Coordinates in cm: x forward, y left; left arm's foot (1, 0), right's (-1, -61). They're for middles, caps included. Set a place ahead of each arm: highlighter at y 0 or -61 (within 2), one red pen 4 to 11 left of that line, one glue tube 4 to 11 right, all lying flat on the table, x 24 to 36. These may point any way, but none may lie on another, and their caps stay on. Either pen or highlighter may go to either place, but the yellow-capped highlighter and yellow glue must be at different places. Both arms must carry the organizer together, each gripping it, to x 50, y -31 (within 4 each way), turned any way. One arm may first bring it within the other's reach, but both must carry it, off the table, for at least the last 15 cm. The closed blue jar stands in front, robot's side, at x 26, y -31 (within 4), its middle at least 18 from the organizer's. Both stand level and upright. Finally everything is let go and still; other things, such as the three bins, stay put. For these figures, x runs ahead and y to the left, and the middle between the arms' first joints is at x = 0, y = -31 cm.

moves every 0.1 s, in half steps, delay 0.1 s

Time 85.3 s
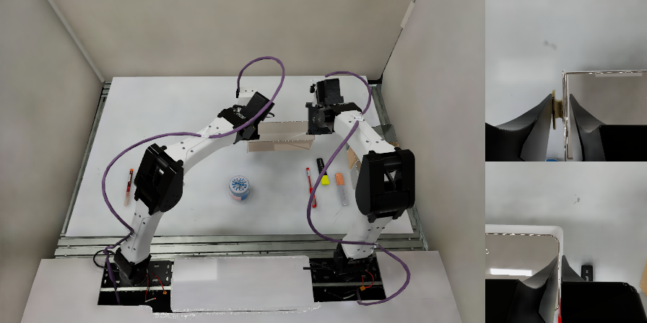C559 R555705405494581558600504505002 L498704405499572570600499502016

R407526548495506497498 L403524552496506503490
R411524545495506497498 L406522549496506503490
R417522541496506496498 L412520546498506504490
R421522539496506496498 L416520543498506504490
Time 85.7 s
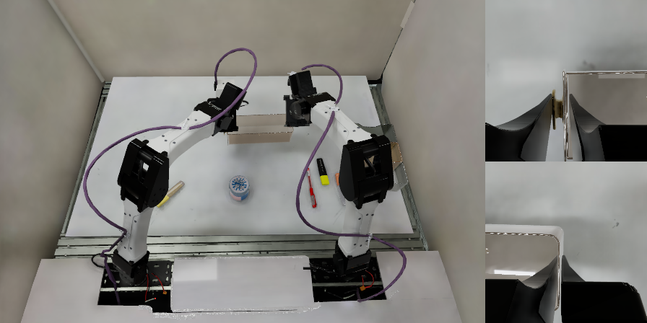C559 R539706414493581558600505506002 L482705413499572569600499502016

R428526533496506496498 L425526539496506503490
R434534530494506495498 L431532535496508503490
R449548522494506495498 L446546527496508503490
R462560514494506495498 L459560520496506503490
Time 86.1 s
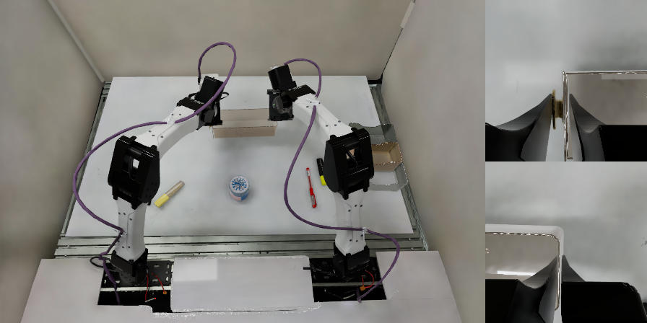C559 R527707420492581559600505506002 L469706419499572569600499502016

R480568508494506495498 L476564513496506503490
R490568506496506496498 L489564513498506504490
R498562508498504495498 L497558514501506503490
R502564505498504495498 L503558513501506503490
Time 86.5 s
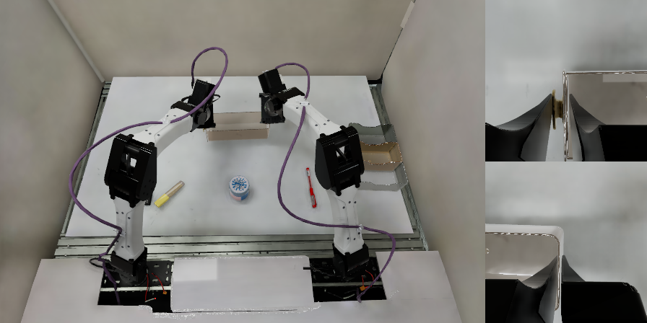C559 R522712421493582557600505506002 L464711420499573568600499502016

R505564503496504496498 L504560509498506504490
R504566500496504496498 L504560506496506504490
R504560500496504496498 L504556506496506504490
R505558498494504495498 L504554504494506504490
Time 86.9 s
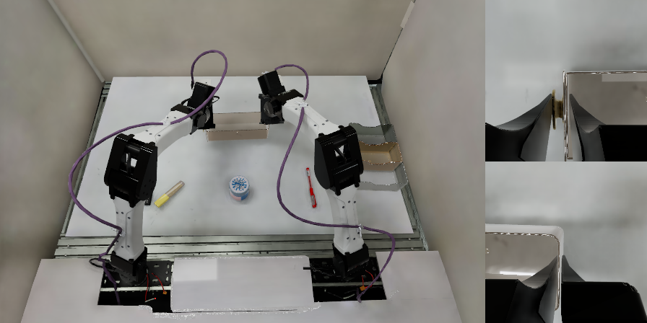C559 R522714422493581558600505505002 L464713421499571570600499502016

R506554496494504495498 L505552503494506504490
R506552496494504495498 L505550503494506504490
R506552496494504495498 L505550503494504504490
R506552496494504495498 L506550501494504504490
R506552496494504495498 L506552501494506504490
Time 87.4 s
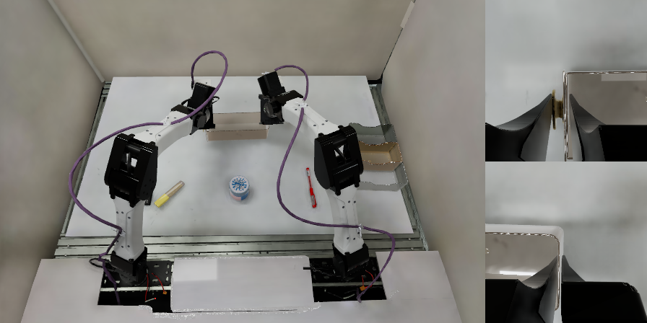C559 R521714422492581559600506505002 L464713421499571570600499502016

R507550495494504495498 L506550501492506503490
R510542494493504492498 L508546502493504501490
R513528495495502493499 L512538504494506499490
R513518495497502492499 L512532504496504498490
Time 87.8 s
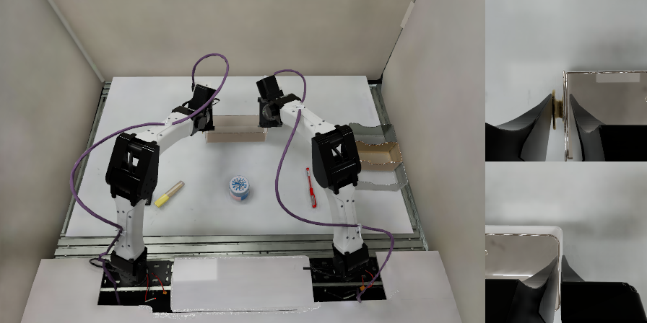C559 R521719422492581558600507504002 L463716421497572569600502502016

R513514495497502492499 L512530504496504498490
R513514495497502492499 L512530504496504498490
R515514496497502492499 L512530504496504498490
R515514496497502492499 L512530504496504498490
R515514496497502492499 L512530504496504498490
R513514495497502492499 L512528504496504498490
R513512495497502492499 L512526504
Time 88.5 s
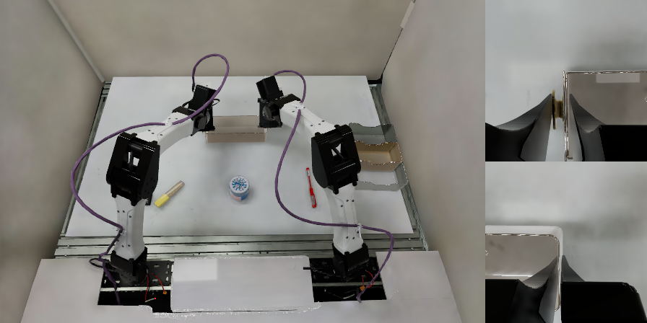C559 R521720422493582557600506504002 L463717421498572569600501502016

R511506496499500493499 L508516502
R508502497 L504510500
R506502496 L504508500
R508502497 L504508500
R506502496 L504508500
R508502497 L504508500
R506502496 L504508500
R506502496 L504508500
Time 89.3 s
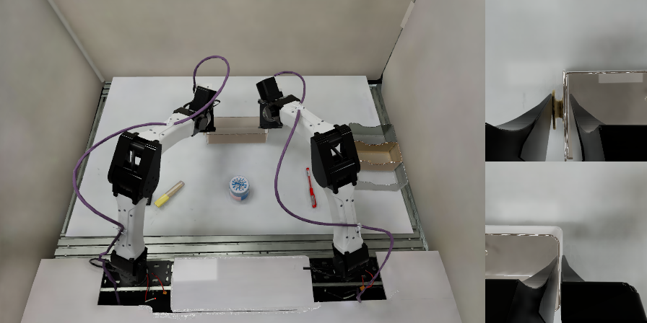C559 R521721422494582557600505503002 L464718422499573569600501501016

R506502496 L504508497
R506500496 L504506497
R504502496 L502504496
R504502496 L502504496
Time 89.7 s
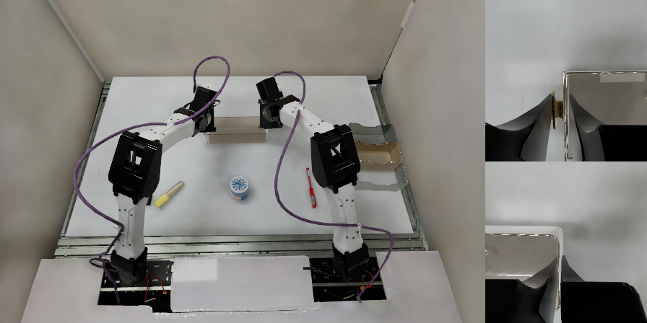C559 R522721422495582557600504503002 L464719422499572569600500501016

R504502496 L502504496
R504502496 L502504496
R504502496 L502504496
R504502496 L502504496
R504502496 L500504496
R503502495 L500504496
R503502495 L499504497
R503500495496498498540 L499502497497500501540
R503502495496498498540 L497502496497500501540
R503500495498500499540 L497500496499500502540
R503500495497502501540 L498494499502498501529
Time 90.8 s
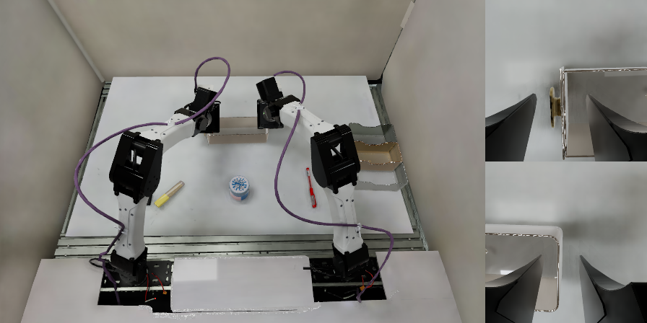C559 R522721422495582557600503504041 L465720421501574568600500499054

R500500496497502501539 L497492501502498501525
R499496497499502502525 L496492500502496501516
R499496497 L495492502
R499496497 L496492500
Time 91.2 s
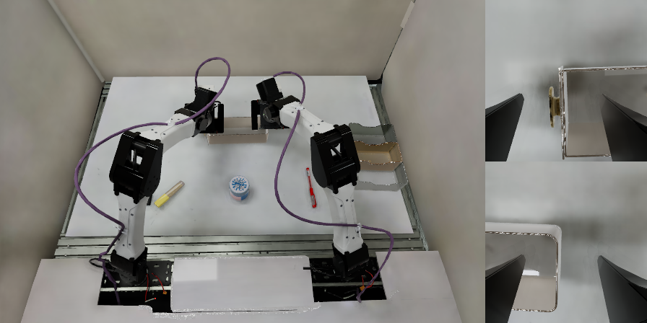C559 R522721421495582557600502505081 L465720421501574568600500498081

R498494499 L495492502
R497492501 L495492502
R497468501 L495466502
R497442501 L495440502
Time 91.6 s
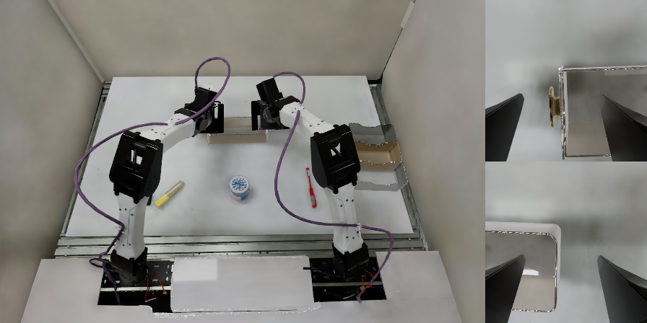C559 R523722421495582557600502505081 L465720421501574567600500498081

R497394501 L495392502
R496346504505502503500 L496352503506498501500
R518340473510502503500 L475344465506500501500
R544360430509500500500 L452350425509500500500
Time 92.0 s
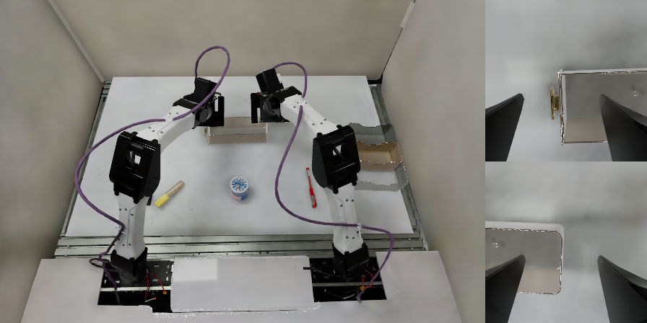C559 R522710423495581558600502505081 L466711423501574567600500498081

R576406379505500498500 L425386376508500502500
R592424365511500501500 L407416355509500500500
R595440366517500502500 L397448353511498501500
R588446381524498505500 L398464364514498498500
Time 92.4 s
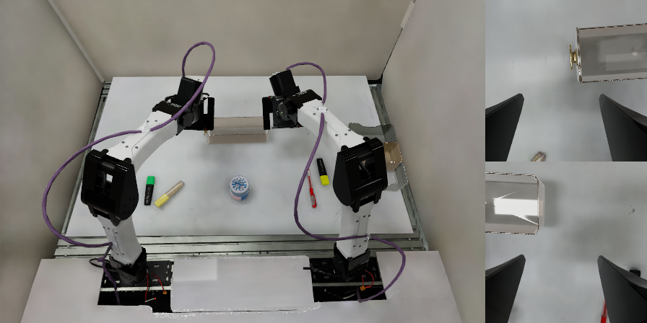C559 R534700404497582557600499507081 L457697405503574568600501495081

R580450392528498507500 L403470371517500497500
R578456393527496509500 L408468374517500497500
R572458395525494508500 L411466378520502496500
R569462393522494509500 L415470380517502497500
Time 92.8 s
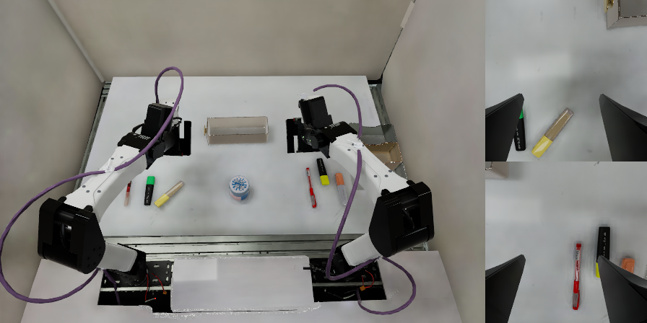C559 R550697382499578563600497506081 L442694382504572570600501494081

R557466403521492508500 L421484385512502499500
R552474410516492508500 L429494391506502501500
R538482423510490507500 L442506404
R528494429504490506500 L451516413496502503500
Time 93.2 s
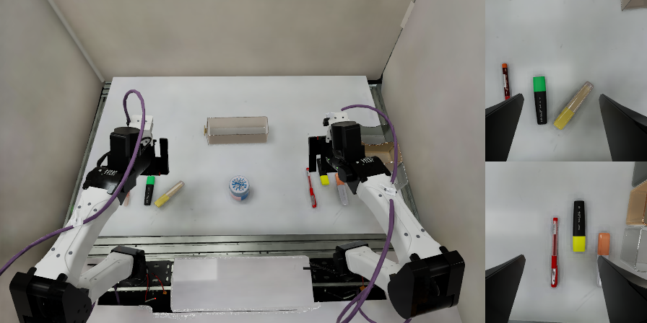C559 R562692367498569572600497506081 L430688366505564577600500494081

R514502445499490506500 L464520433495502502500
R505506453496490507500 L475522447495502502500
R496504471495490506500 L486522464493502501500
R489504481495492506500 L494520477494502499500
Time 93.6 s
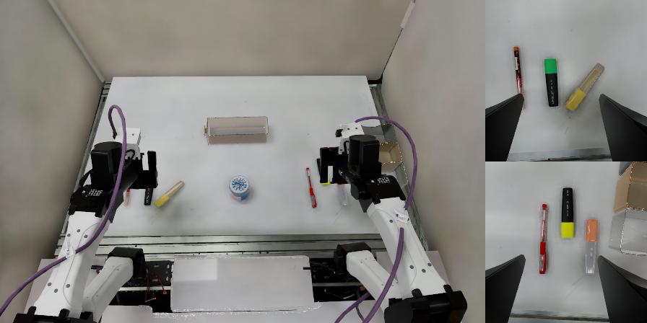C559 R568691359497567574600496507081 L425688357505563577600500493081

R486502488495494506500 L494518486
R485500490496494507500 L492516489
R486500493496496509500 L494514490
R486500493498496508500 L494514490
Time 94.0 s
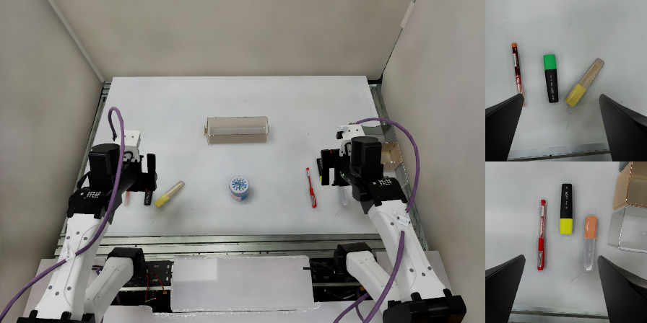C559 R568692358497568573600496508081 L425689356507564576600500491081

R485500495498496508500 L494514490
R485498495498496508500 L493514492
R487498496498496508500 L493514492
R487498496498496508500 L493514492
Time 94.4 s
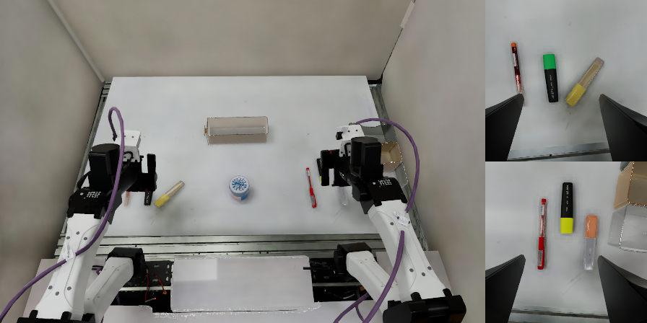C559 R568692358496568573600496509081 L425689356507565576600500490081

R487496496498496508500 L493514492
R487498496498498508500 L493514492
R487498496498498508500 L495510493
R487496496498498508500 L495502497
R487498496497498510500 L496500500
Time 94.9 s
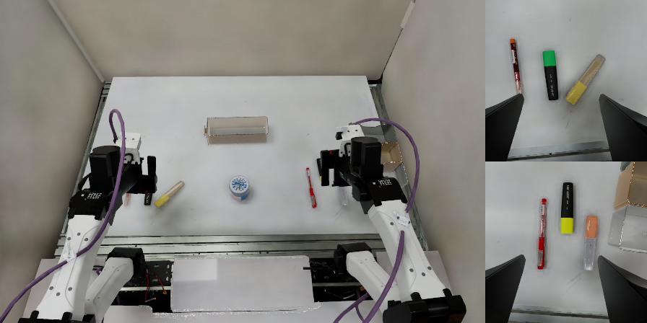C559 R568692358496568573599496509081 L424690355507566575600500491081

R485498495497498510500 L496500500
R485496495497498510500
R487496496498498508500
R487496496498498508500
R487496496500498509500
R487496496499498511500
R487496496497498510500
R485498495497498510500
R487496496498498508500
R487494496500498509500
R487496496498498508500
R485496495498498508500
R484496496498498508500
R487496496497498510500
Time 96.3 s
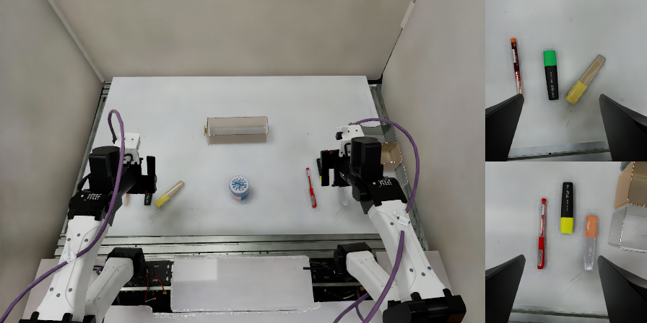C559 R568692358496568573600496509081 L424690355507565575600500492081

R487496496497498510500
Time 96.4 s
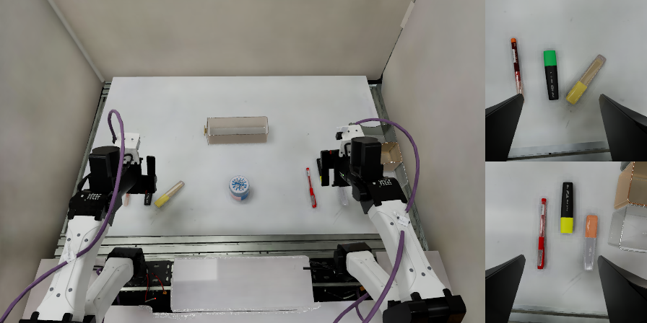C559 R568692358496568573600496509081 L424690355506565575600499492081

done
